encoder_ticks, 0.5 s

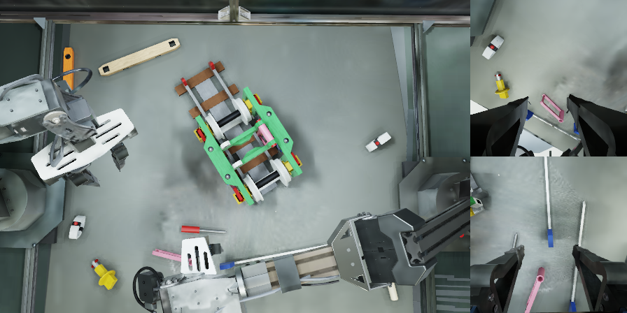R joints 14 49 -48 2 103 8, -135 21 82, 3 -26 -97, -99 -13 0, 65. L joints 26 -15 25 -15 87 -100, 48 218 194, -28 1 -96, 57 -81 -17, 36. Camera -4 0 845, 13 -1 -99, 1 -100 1
2209,2605,1505,2067,3218,2139,65,2339,1876,2331,1879,3041,907,36

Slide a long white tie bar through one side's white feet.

2218,2613,1565,2053,3147,2126,29,2339,1876,2331,1879,3041,907,36
